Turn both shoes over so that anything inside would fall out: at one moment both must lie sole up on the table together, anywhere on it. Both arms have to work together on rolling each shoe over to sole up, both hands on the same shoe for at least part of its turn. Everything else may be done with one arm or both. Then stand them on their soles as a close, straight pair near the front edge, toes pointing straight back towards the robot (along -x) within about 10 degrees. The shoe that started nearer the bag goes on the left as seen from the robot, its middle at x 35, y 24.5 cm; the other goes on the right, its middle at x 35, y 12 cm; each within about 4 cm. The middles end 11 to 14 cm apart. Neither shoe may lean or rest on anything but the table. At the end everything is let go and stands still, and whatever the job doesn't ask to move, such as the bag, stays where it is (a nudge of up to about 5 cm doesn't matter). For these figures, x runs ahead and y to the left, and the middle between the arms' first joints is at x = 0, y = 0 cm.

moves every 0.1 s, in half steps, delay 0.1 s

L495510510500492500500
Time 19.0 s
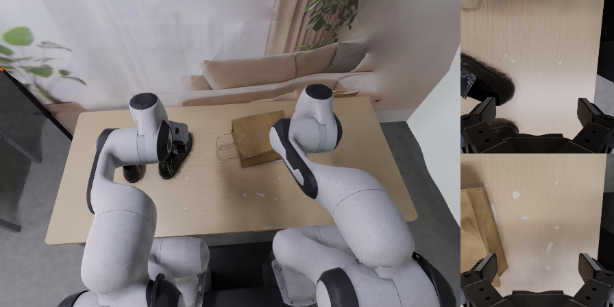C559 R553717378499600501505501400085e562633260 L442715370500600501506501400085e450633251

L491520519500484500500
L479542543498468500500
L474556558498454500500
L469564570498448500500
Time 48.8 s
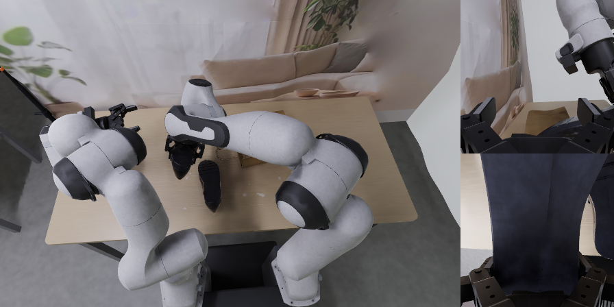C559 R450724379467589469594530486071e544627312 L410703412597488523524510404085e418646334

R527456552476540530490
R527460552472538528490 L510500501
R528460554472536530490 L518502499
R528458554470534530490 L544506501
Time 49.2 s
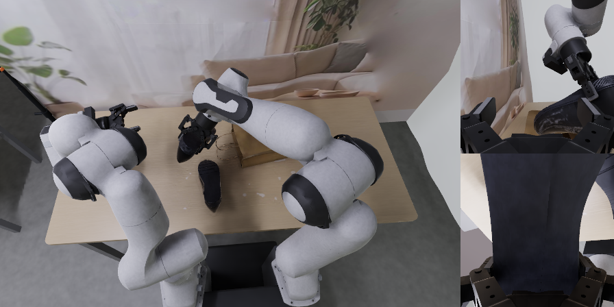C559 R457716390441574468577542452071e548627313 L411703412597488523524510404085e419645334

R524460554468532530490 L560508500
R524460554464530530490 L580510501
R524458558464528530490 L588512500
R528458560462526531490 L590512500
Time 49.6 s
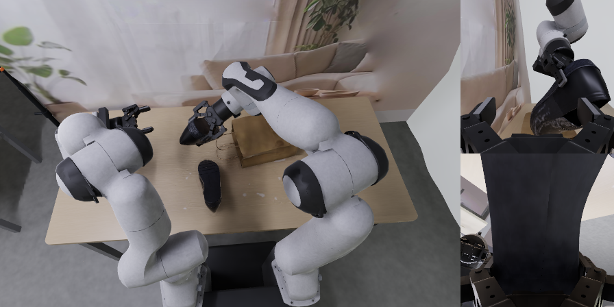C559 R464708404418548470550539423071e551628318 L427705412597488522524510403085e425640330

R528458558460524531490 L590512502
R526460556460520531490 L578508503
R526458556462518529490 L568508503
R517464541472512522490 L542504503
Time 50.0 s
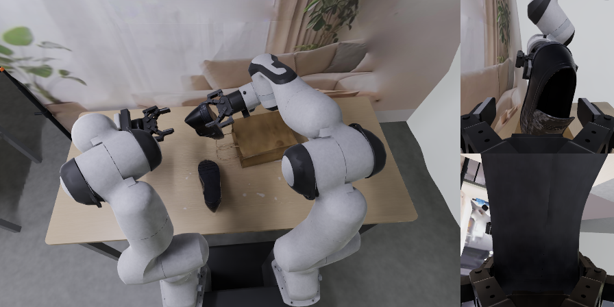C559 R471700415406521475529521407071e552630326 L444707412597488522524510403085e430636326

R510474529481506515490 L526502502
R499484510491502507490 L508500503
R498490506
R500494502 L498498504
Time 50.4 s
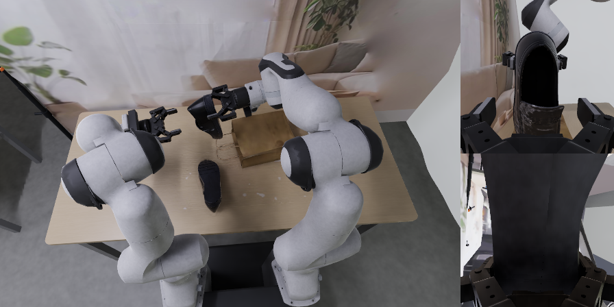C559 R472698418404514476526515405071e552632330 L448708412597488523524510403085e432635325

R500494502 L498498504
R500494502
R500494500
R500494500
R498494500
R498496500
R500496500
R500496500
R498496500
R498496500
R500496500 L524502504500502498500
R500496500 L545504509
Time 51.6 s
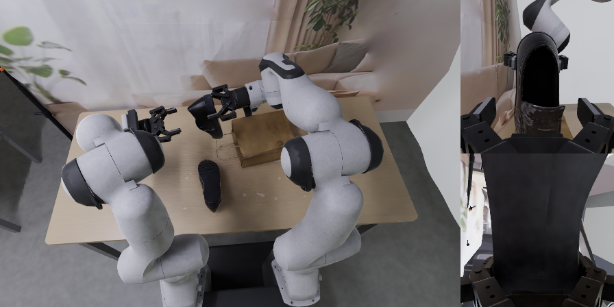C559 R472698419404514477525516405071e552632330 L448707413597488523524510404085e432635325

R498496500 L581502520502500498500
R498494500 L597496525
R498494500 L589488518
R498494500 L569488515
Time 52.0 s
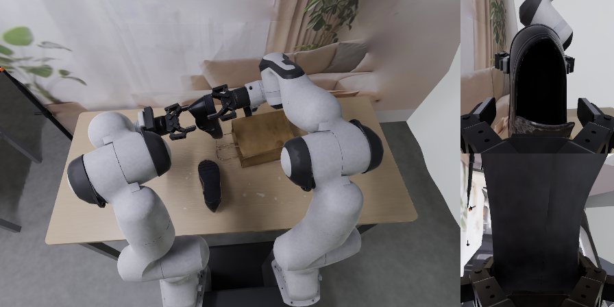C559 R472698419404514477525516405071e552632330 L464707417597486522523511403085e436634325

R498496500 L538494509
R498496500 L526498506
L512500501500500500460
L506498500500500500460
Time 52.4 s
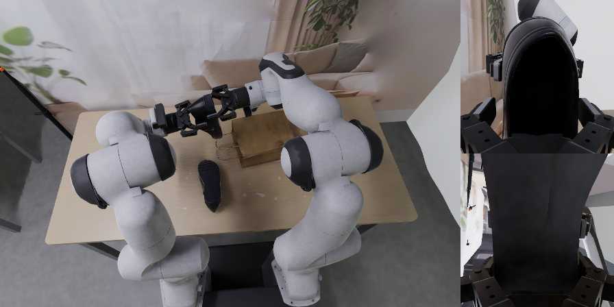C559 R472698418404513476525516405071e552632330 L472706419597486522524511403083e439633323

L502498498500500500460
L502498498500500500460
L502500498500500500460
L502500498500500500460
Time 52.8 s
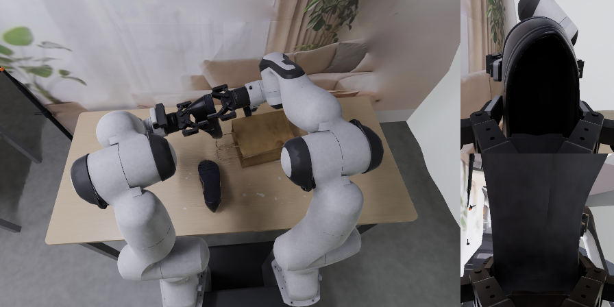C559 R472697419404513477525516405071e552632330 L472706419596486522524511404069e439633323

R500498500500500500514 L502500498500500500460
R502498500500500500514
R522496505500500500514
R543496511500500500508
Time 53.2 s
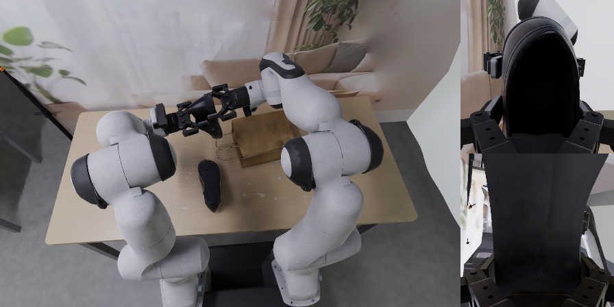C559 R472696419404513477525516405081e553632330 L473706419596486522524511403069e439633323

R583502512504498494500 L494500498492500505490
R608504509509494491500 L488506493483502511490
R587516484519488479500 L477518484470502524490
R551528457530482472500 L469524480460500531490
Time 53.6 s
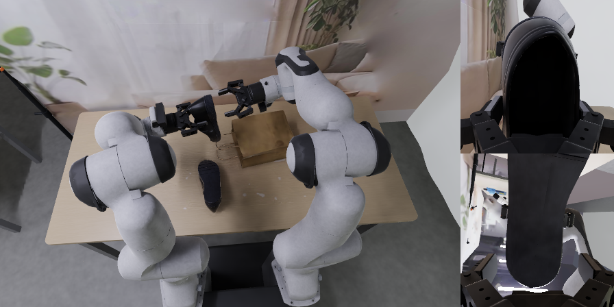C559 R492696420405520474530522407085e556631328 L470708417597497522522500403069e439631318

R512538443534478466500 L467528480453496537490
R510538445532480468500 L469526478454496535490
R516538449528478472500 L469532478454492535490
R514538449528478472500 L465532480456488535490
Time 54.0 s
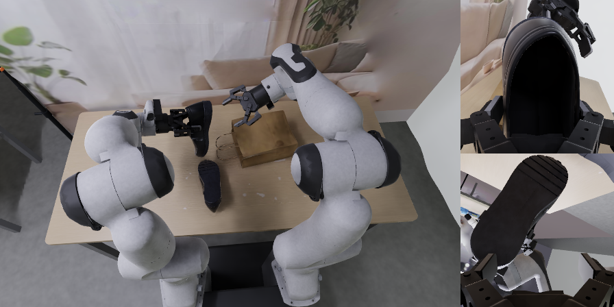C559 R494702409417546468550534421085e557628319 L463715414593530521530473408069e440627308

R505536452526476474500 L465530480458484535490
R505538452526478474500 L467528478458484535490
R505540454522476475500 L467532478457480537490
R503542456522476475500 L467530480459478537490
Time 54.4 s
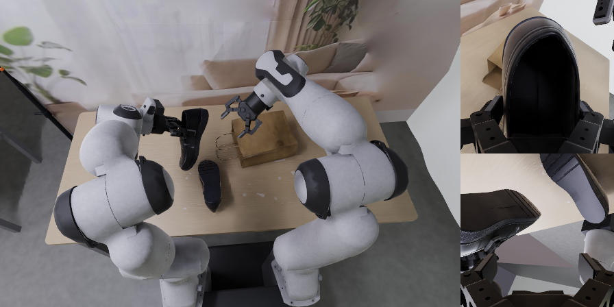C559 R495709399434566465569537438085e556626310 L456722409579559518550457425069e442626300

R497540458520476477500 L467528480463476538490
R497544460519476479500 L465530478463474538490
R495546460517476479500 L463534479467470540490
R492546463515478479500 L463534477469470540490
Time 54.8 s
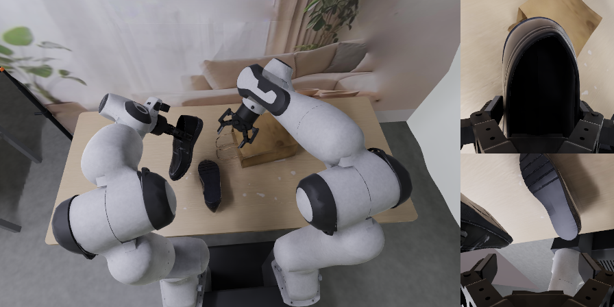C559 R493715391449578464583533455085e556625305 L450727406560579514572455446069e443625295

R486546465513478481500 L464538475471468540490
R486548465513478483500 L462542475473466542490
R484550469511478483500 L460550473479464543490
R482550471511480483500 L462554471481464543490
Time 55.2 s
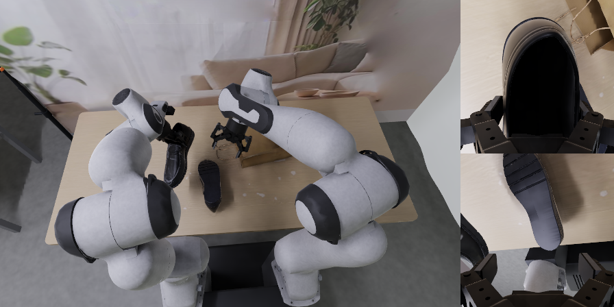C559 R489724383466587464593525473085e554625303 L442736401532595507592471475069e445625292

R478548472509482485500 L464578465485464541490
R478548476507482484500 L464596463487466541490
R480546477507484486500 L480612465494482526490
R481542481507484486500 L490610469497494512490
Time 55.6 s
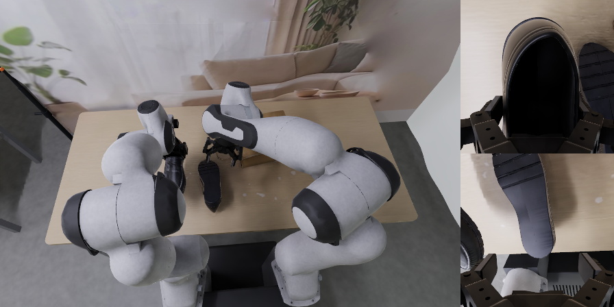C559 R484733377480592466598516487085e552625304 L436753393504600500600496501069e447625296

R483540481507486488500 L496592478
R483538483505486488500 L497582482
R485536485505488490500 L501562488
R487532485503488488500 L501552488
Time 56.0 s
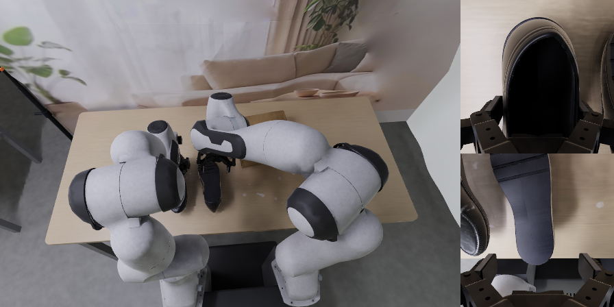C559 R480742371492594468600508499085e548626307 L435774387501600499600499503069e445627309

R487528487505488490500 L499532492
R487528489503490490500 L498520496
R491526491503492492500 L498506500502502500516
R492522493502492494500 L498500502502502500516
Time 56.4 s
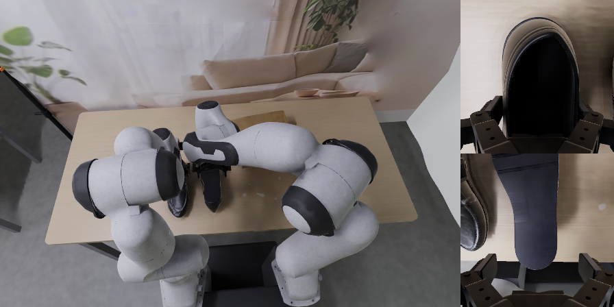C559 R477746368500595469600502506085e546626309 L436779386501600499600499503069e444629313

R492518495502492494500 L498482502500500500516
R494516494502494494500 L498466500500500500510
R494516496502494494500 L500428498
R496514498502496496500 L500402496
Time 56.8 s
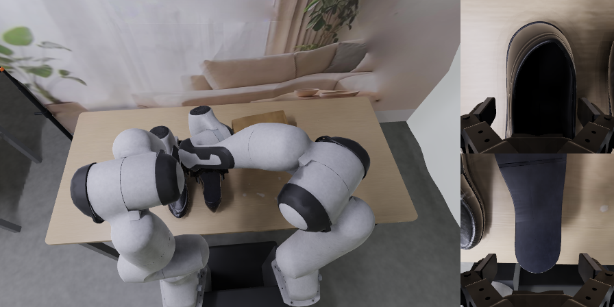C559 R475750366505595470599499512085e544627311 L435772387501600500600499503085e446627306

R498510500 L492384499
R500508500500498498500 L481384507
R502506502 L452410521
R500504502 L432430531
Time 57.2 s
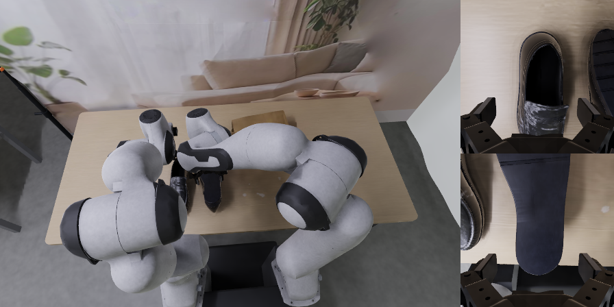C559 R475751366506595470599498513085e543627312 L433751388501600501600499503084e448624291

R502502502 L440462528
R502502502 L460478521
R502504502 L489496507
R502504502 L494500502
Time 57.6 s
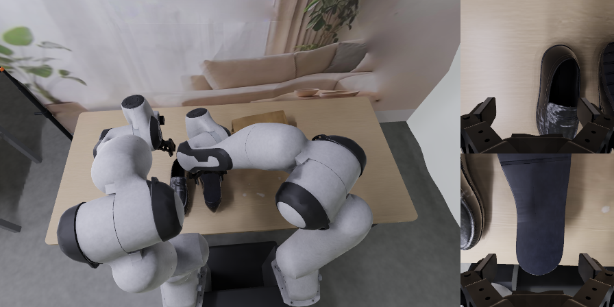C559 R474751366506595470599498513085e543628312 L423743393501600500600499503084e447624290

R502504502 L496502498
R502504502
R502504502
hold
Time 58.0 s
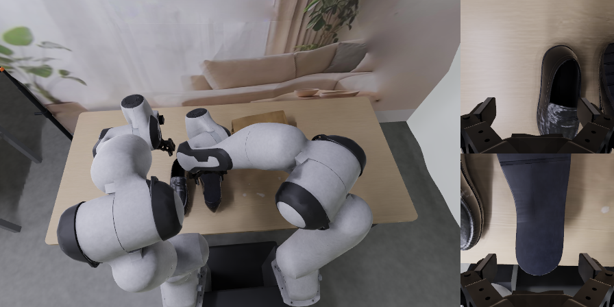C559 R475751366507595470599497513085e543628313 L422743393501600500600499503084e447624291

hold
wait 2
R504520494
R507538488502500500500
R509570479
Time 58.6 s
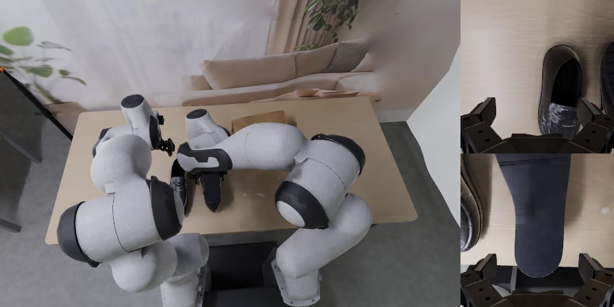C559 R475753365507595470599497513085e542628314 L422743393501600500600499502084e447624291

R508584474
R506578476
R503562484
R503534492
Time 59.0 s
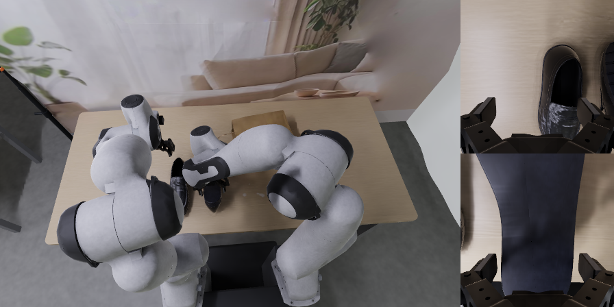C559 R477769361507595471599497513085e539630319 L422743393501600500600499502084e447624291

R501520492
R500508496502500500460
R500504498500500500460
R500502498500500500460
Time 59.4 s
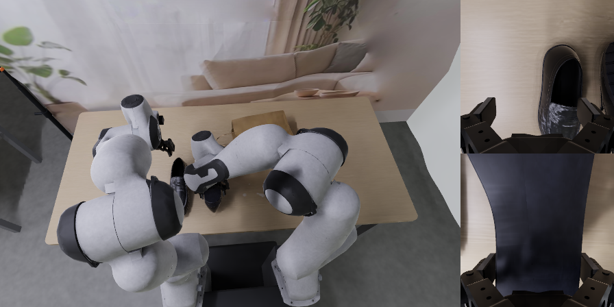C559 R477773360507596471599497513077e537631321 L422743393501600500600499502084e447624291

R500500498500500500460
R502502498500500500460
R502502498500500500460
R502478498500500500460 L500496504502506494500
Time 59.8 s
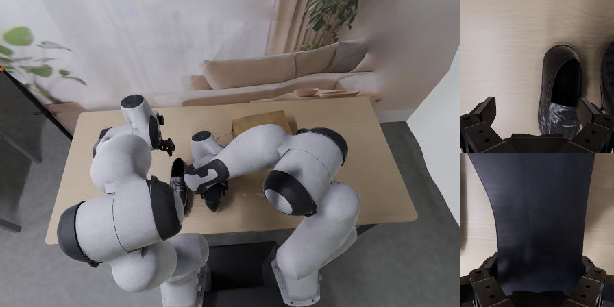C559 R477773360507596471599497513071e538630319 L422743393501600500600499502084e446624291

R502456498 L498490506503510488500
R500402498 L493480512508520472500
R498368498 L491474513511530463500
R500352506498506506490 L489470517517532457500
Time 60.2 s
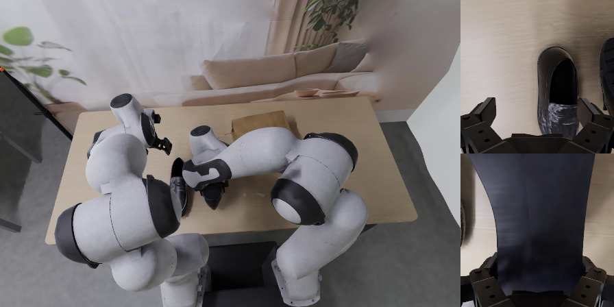C559 R477761360507596472599497513071e542628313 L421740395513599503599487490084e445625291

R499360514497514510490 L491470517519532459500
R499382540493530520490 L495468520523532459500
R496396556488542527490 L493468522523532459500
R495420568484548531490 L493468522527530460500
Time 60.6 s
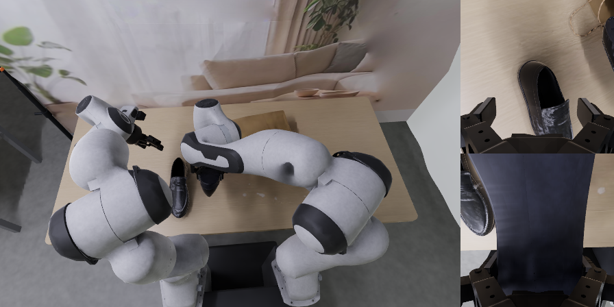C559 R476734365493595469600507496071e550625300 L418734398542590510586464464084e441625295

R496436564482548531490 L497468522529530460500
R490446559480546531490 L505466520531526460500
R490448561478544531490 L509466521531526462500
R492452566474542530490 L519466521535524462500
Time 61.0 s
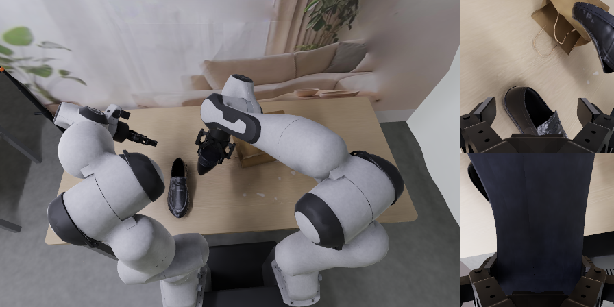C559 R475721379461585466588524459071e553625302 L417727402568571516564453439084e436627304

R489456567472542530490 L524466524537520462500
R490458565470540530490 L533466522539518463500
R490456565468538530490 L539464523541516465500
R490454565464536532490 L553464524541514465500
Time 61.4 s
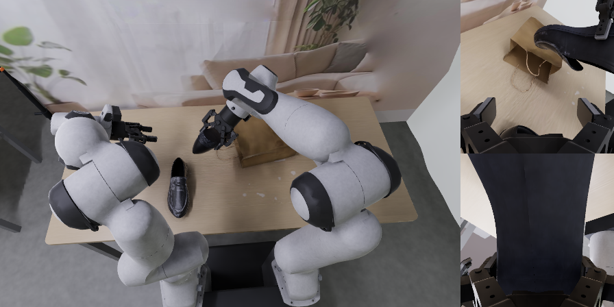C559 R474713393434567466565528429071e553626310 L423721406587546520541459418084e432630313

R491454568464534534490 L560466524541512465500
R491454568462530533490 L566466525542508465500
R492452566460528533490 L566466527542506465500
R492452566460526533490 L565466522542502465500
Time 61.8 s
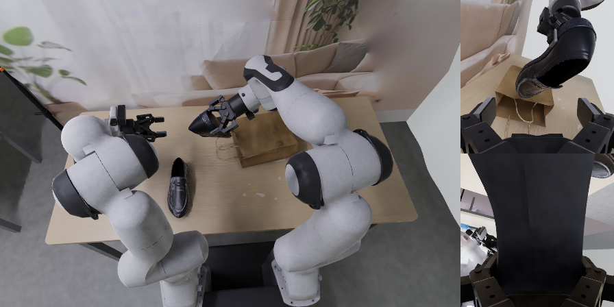C559 R473705407414540470539516409071e553628321 L435714411596516522525478406084e430633320

R494454566460524533490 L563466522540500467500
R495462548470516526490 L545476517530498476500
R496470534481508519490 L529480510519500483500
R497480514491504507490 L510486505509500493500
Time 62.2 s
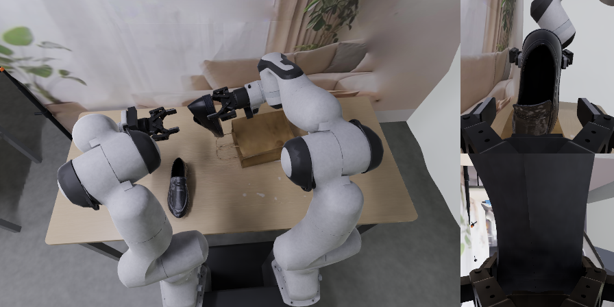C559 R472699419404516476523497403071e552632330 L446709415597491523522497403084e430636325

R500484506 L502492500
R500490500
R500490500 L502496500
R500490500 L502496500
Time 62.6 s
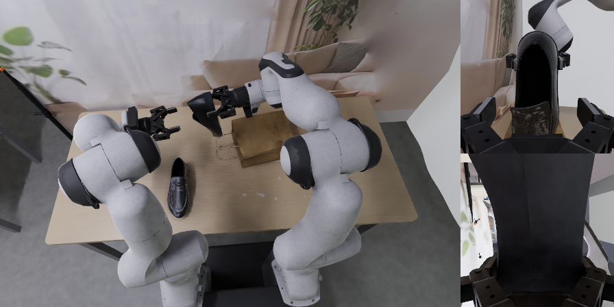C559 R472698420404513477522495403071e552633331 L447708415597488522522499403084e429636326

R500490500
R500490500
R500490500
R500492500
R500494500
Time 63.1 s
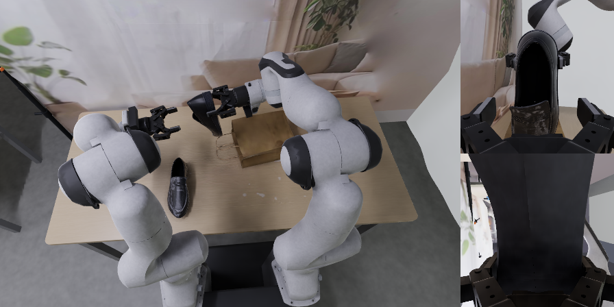C559 R472698420404513477522496403071e552632331 L447708415597488522522499403084e429636326

hold
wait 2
L524500506502498498500
L545500509
L581498518504498500500
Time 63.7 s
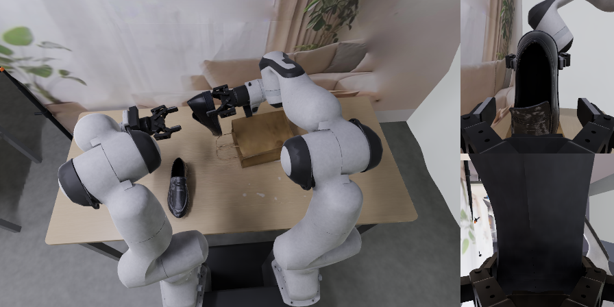C559 R472697420403513477522496403071e552632331 L451707416597487523523500403084e431635325

L597492523
L589490522
L569494517
L537496511
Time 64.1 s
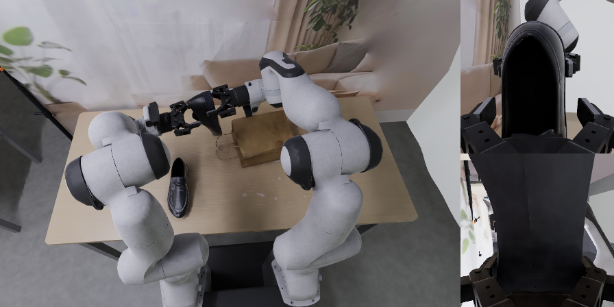C559 R472697420403513477522496403071e552632331 L468705419597487522523501403084e436633323

L524498508
L512500505500498500460
L506502502500498500460
L502502500500500500460
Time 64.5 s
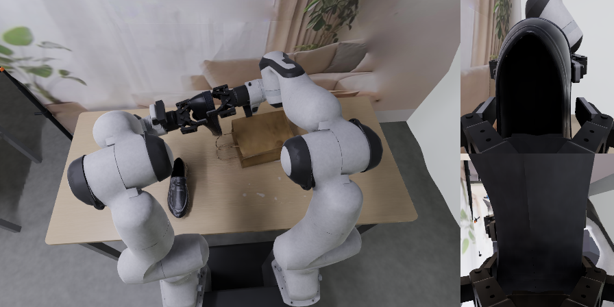C559 R472697420403513477522496403071e552632331 L472705421596487523524501403076e437633322

L500500500500500500460
L500500500500500500460
L500500500500500500460
R500502500500500500514 L500500500500500500460
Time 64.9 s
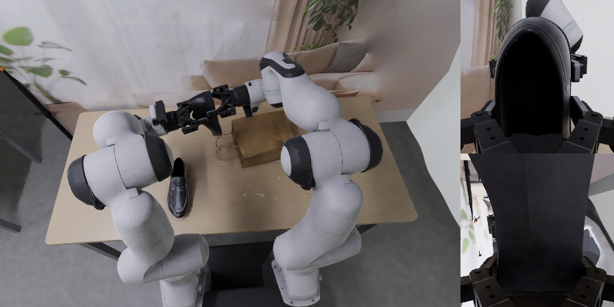C559 R472697420403513477522496403071e552632331 L472705421596486523524501403068e437633322

R502502500500500500514
R524498506500500500514
R545498511500500500508
R593494520 L500504498494502506490
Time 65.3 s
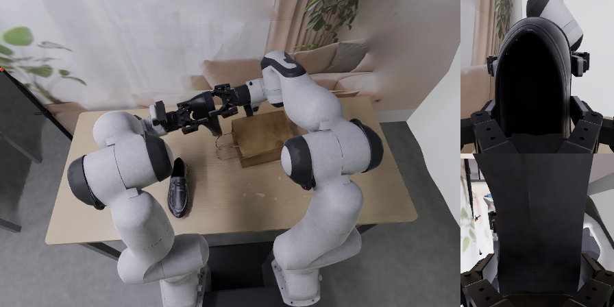C559 R476696421403512478522496402085e554632331 L472705421596487524524501403068e438633321

R618492526 L498508494485502511490
R603494525 L497518488468500524490
R565500516 L495524482458500531490
R516508505 L495528480454496535490
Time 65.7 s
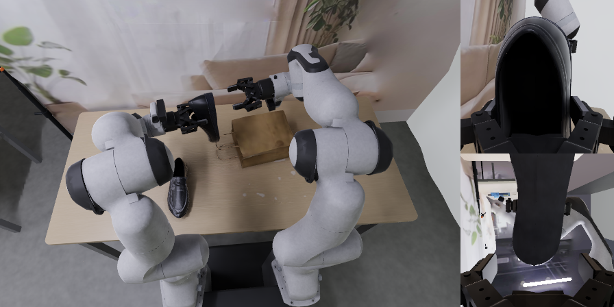C559 R496693426403511478522496402085e558633333 L471710418597506524524484404068e439630316

R504508500 L495528482454494533490
R502508500 L495534482454490535490
R502508500 L495532480454488535490
R502508500 L495530480456484535490
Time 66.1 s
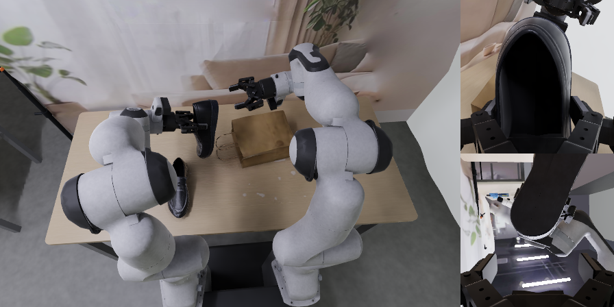C559 R496693426403512478522496403085e558633333 L470716415590538522538459417068e442627305

R502508500 L493530480457484537490
R502508500 L493530481459480537490
R502506500 L493530481459476537490
L493532480463474538490
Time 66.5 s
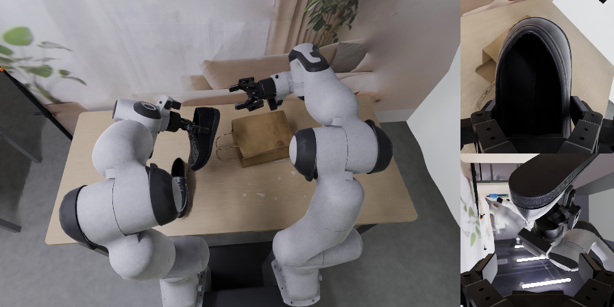C559 R496694426403512477522495403085e558633334 L469722411576562519557449436068e445625298

L491532479465474538490
L491532481467470538490
L491534479469468540490
L491538479473466542490
